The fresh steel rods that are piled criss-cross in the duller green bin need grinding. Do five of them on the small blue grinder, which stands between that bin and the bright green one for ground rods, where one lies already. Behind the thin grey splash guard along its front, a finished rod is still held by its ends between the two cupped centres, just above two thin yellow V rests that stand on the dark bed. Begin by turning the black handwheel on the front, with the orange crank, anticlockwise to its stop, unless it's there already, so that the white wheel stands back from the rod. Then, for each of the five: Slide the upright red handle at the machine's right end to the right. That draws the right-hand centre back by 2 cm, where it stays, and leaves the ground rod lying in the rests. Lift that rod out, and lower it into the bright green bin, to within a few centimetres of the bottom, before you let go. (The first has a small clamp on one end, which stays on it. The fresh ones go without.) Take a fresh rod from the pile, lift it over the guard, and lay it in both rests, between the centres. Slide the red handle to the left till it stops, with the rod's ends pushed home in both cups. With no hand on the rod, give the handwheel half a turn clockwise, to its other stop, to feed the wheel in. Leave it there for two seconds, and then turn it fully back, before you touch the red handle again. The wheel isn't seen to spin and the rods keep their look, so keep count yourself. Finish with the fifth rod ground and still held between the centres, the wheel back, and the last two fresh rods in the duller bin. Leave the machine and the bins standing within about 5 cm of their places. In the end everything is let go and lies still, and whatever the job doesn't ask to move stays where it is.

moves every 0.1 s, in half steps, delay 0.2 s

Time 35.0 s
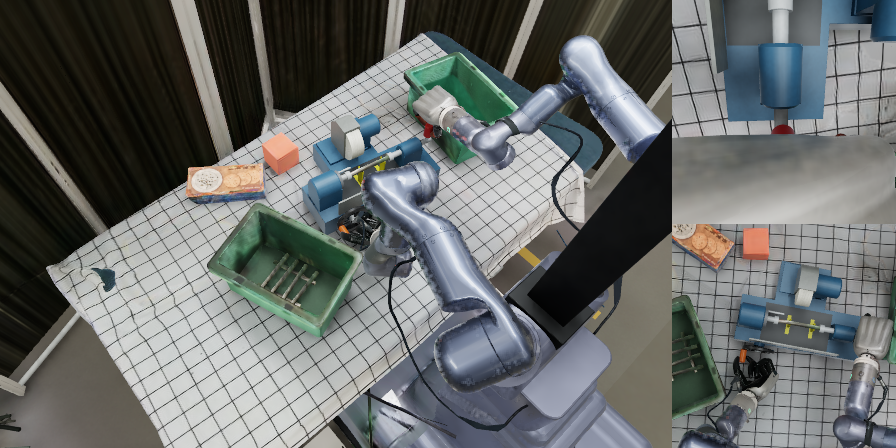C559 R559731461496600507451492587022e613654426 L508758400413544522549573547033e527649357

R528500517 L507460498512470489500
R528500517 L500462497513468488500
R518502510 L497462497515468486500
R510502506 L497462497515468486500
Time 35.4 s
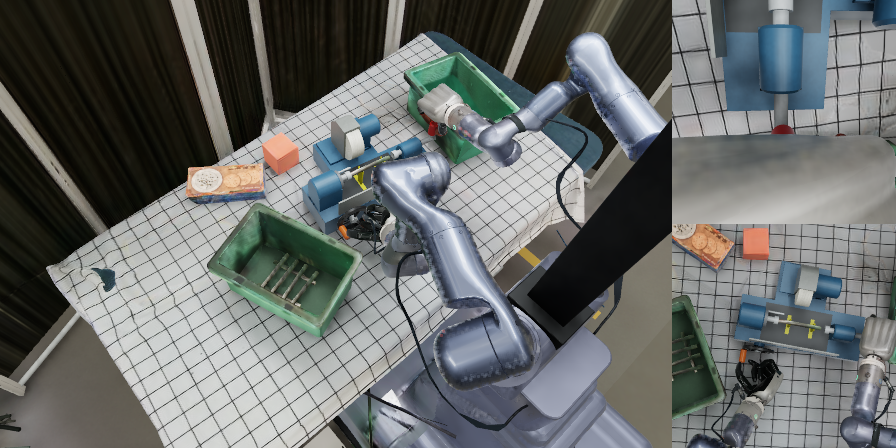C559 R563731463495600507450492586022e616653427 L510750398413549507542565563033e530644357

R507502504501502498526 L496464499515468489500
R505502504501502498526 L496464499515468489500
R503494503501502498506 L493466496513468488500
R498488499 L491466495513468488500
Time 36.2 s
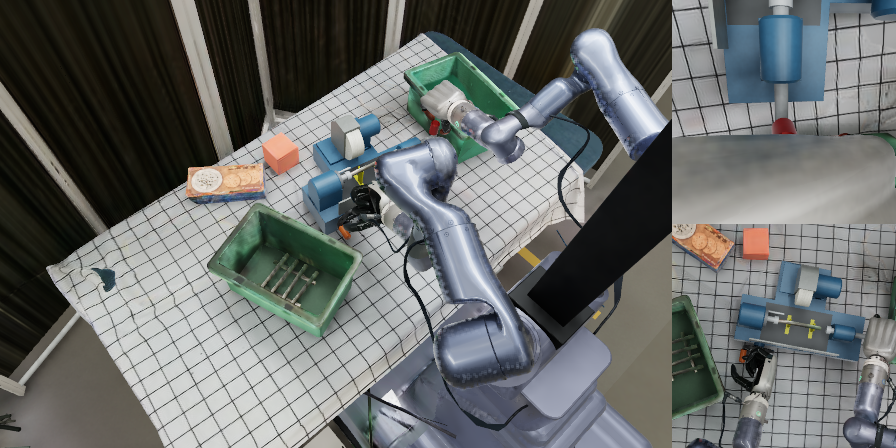C559 R563727463496600507451491587034e615652427 L505737396427565479515545588033e530636355

R441502461501498508500 L477478490513466488495
R439504463501500508500 L475478489513468488495
R440508466501500508495 L472478489515468486500
R438510464502498510495 L469482486513468488500
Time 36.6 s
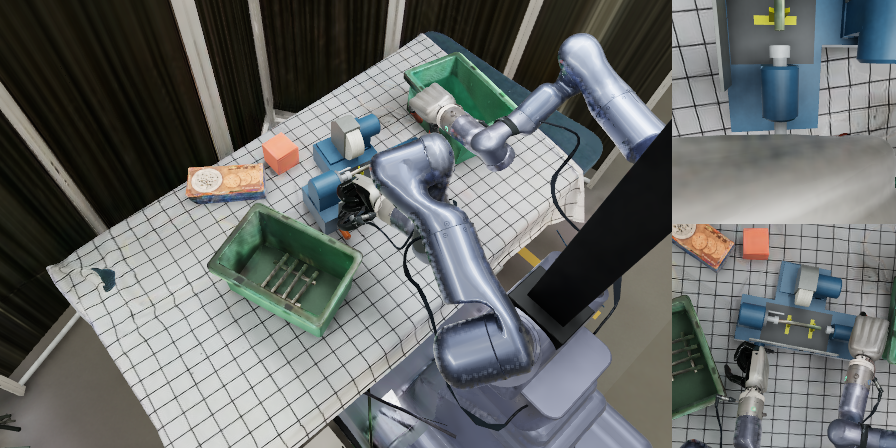C559 R554727457491599509451488587034e609653424 L502733394439574471499536593032e528633354

R440510466502498510500 L467484487513468488500
R437510466502498510500 L465484488515466486500
R437512469502500510500 L464486487515466486500
R437514466502498510500 L465488485512468486500
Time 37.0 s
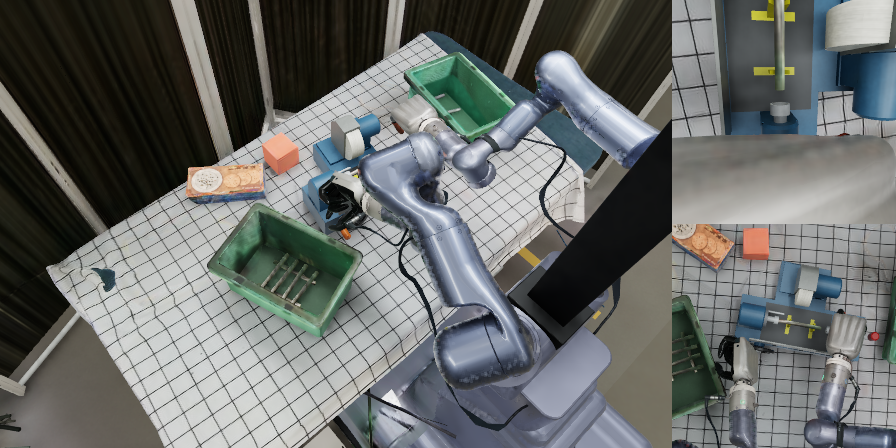C559 R541729450484598510452484586034e598660419 L494729391456583465477527594031e523629351

R440518468502498510496 L464492484512468486500
R441522470502498510500 L464494487515468486500
R447532472502498510500 L462498485515468486495
R453538475501498508500 L461498487515468486495
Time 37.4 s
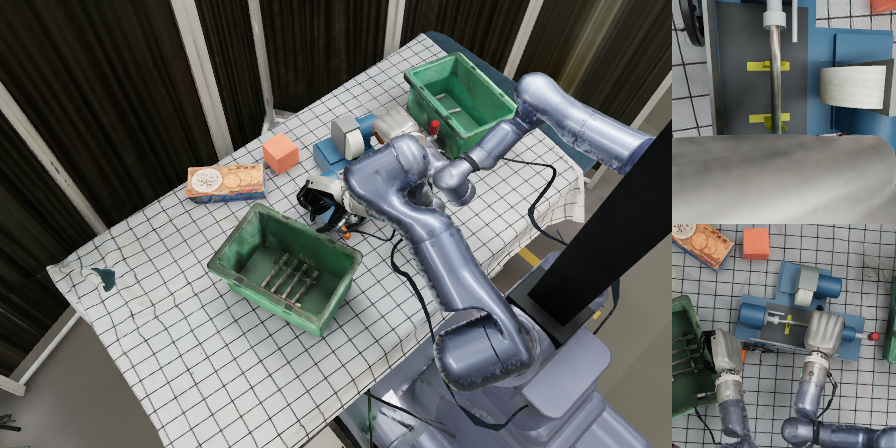C559 R529733444478597511453479585029e590666412 L486728387474590465458522588031e517627347

R469542484 L458502484513468485500
R482538490502498501500 L458506484513468485500
R491528495 L456510483515468486500
R494520495 L455514484515468486500
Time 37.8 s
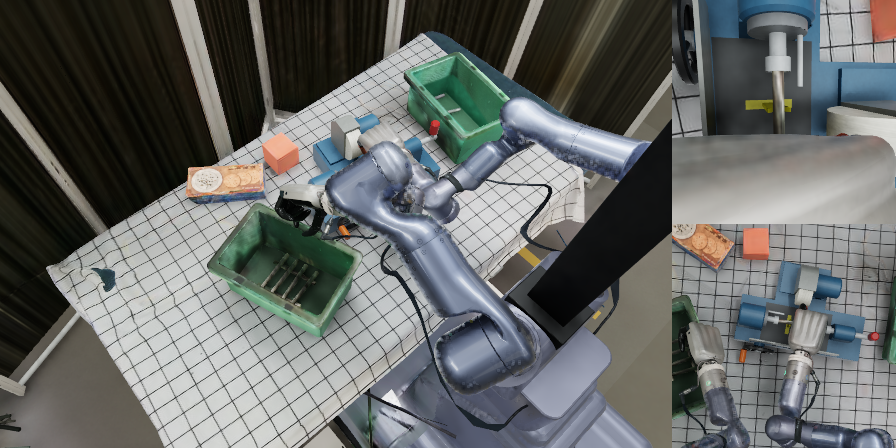C559 R522741441474596512453477585029e586672406 L478728384491595471440519578025e511627343

R496508499 L455516484513470485500
R497502497 L461514487512474486500
L471510491508482491500
L477510493508484494500
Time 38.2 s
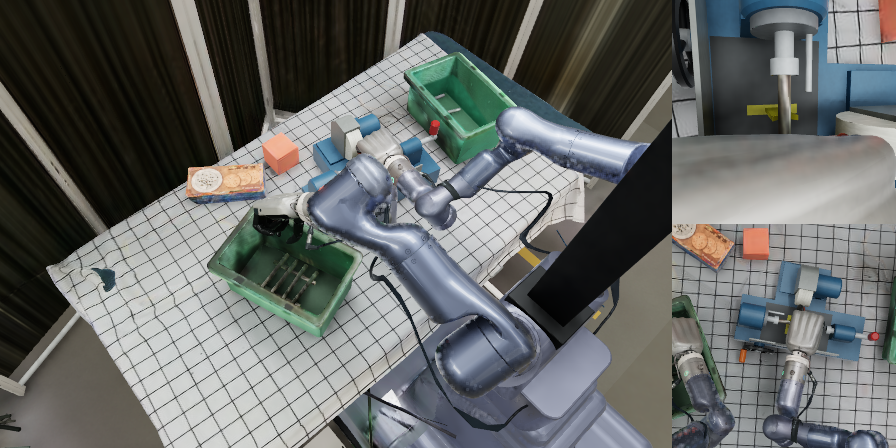C559 R522744440474596512453477585029e585675404 L469732380506598480427518566025e505628339

L480508493508486494500
L483506493505488494500
L486504495505490494500
L487504497504492495500
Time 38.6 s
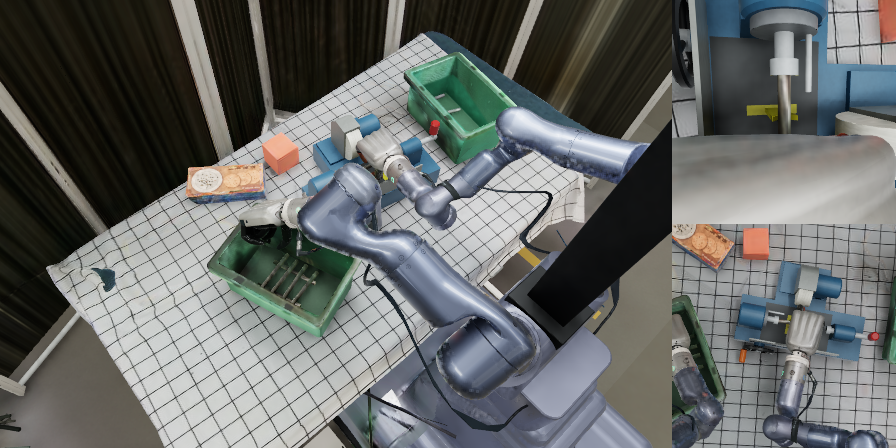C559 R522743440474596512453477585029e585675404 L465734379513598485421519559025e502630336

L491502498503494497500
L493502499503494497500
L489504498503494497500
L487504497503494497500
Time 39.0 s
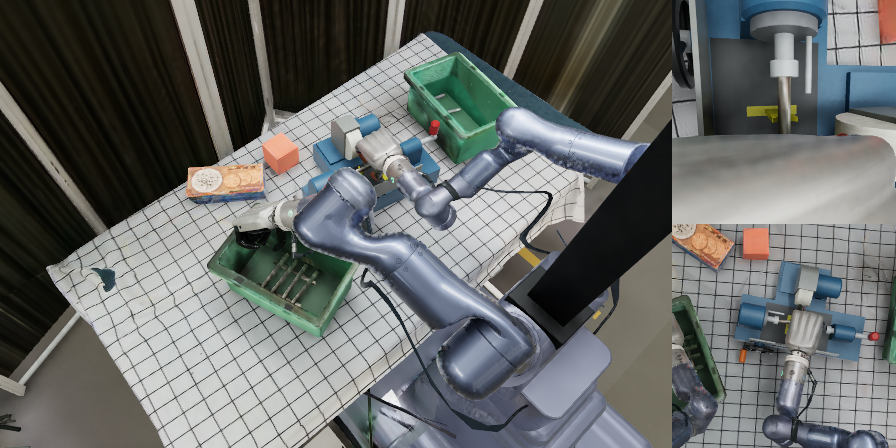C559 R522743440474596512452476585029e585675404 L463735378516598488419520555025e501630335

L494502498
hold
hold
hold
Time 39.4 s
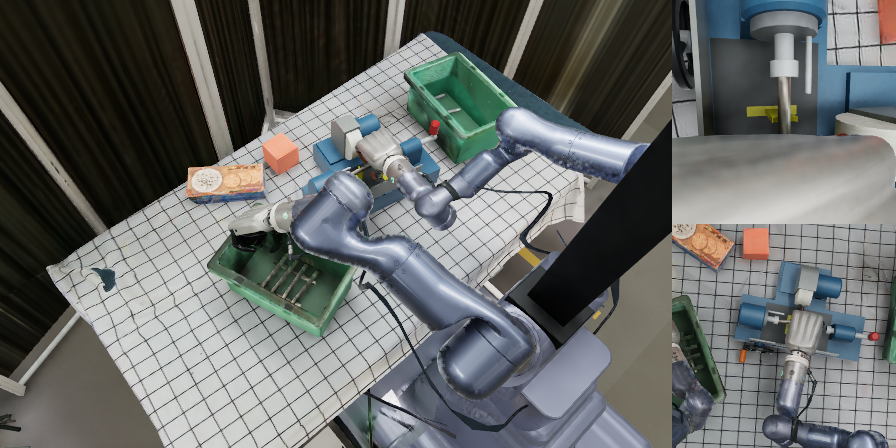C559 R522743440474596512452476585029e585675404 L461735377518598490418521553025e500631335

L499510502
L499524502
L500548500
L498566499502498501500
L500550497
L498548496
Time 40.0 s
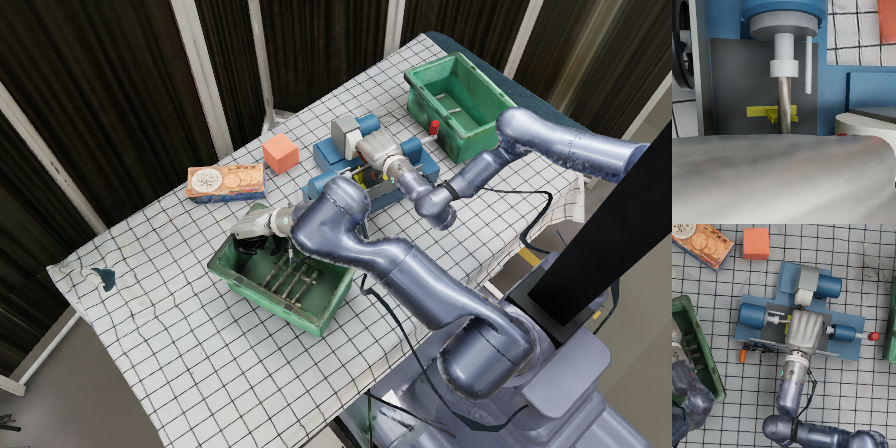C559 R522743440474596512452476585029e585675404 L461744378518598492417520553025e500638337

L494560500
L500566497
L501564498
L498568499
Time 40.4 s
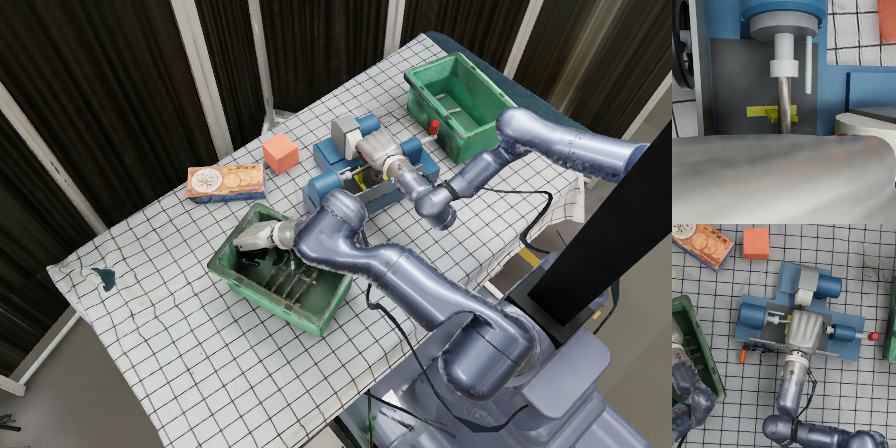C559 R522743440474596512452476585029e585675404 L461755378518598491417520553025e500649339

L500548497
R500500500500500500491 L501530498
R500500500502500501491 L499526502
R500500500500500500490 L503520497497500500494
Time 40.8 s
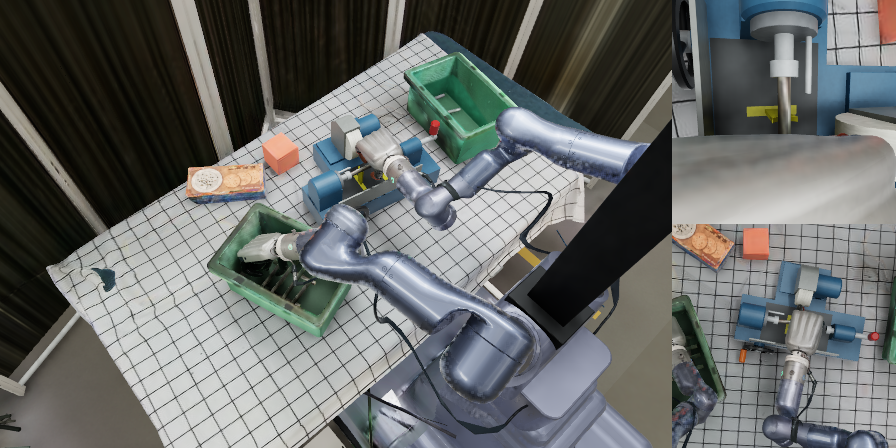C559 R522743440474596512452476585023e585675404 L461765378517598491417519553025e501658340

R502500501500500500492 L501508498497500500494
R502500501499500502490 L497502500500500500482
R500500500499500502495 L500500500500502500484
hold
